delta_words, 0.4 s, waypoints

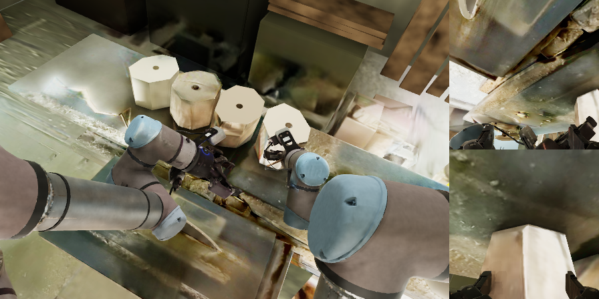R 287 804 629, 3 71 71, -100 0 4, 88. L 107 707 450, 79 62 3, -15 15 98, 88. Camera 868, 8 78 61, 99 -11 0

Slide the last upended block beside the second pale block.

R right 2 up 4 near 16 tipaway 0 L right 0
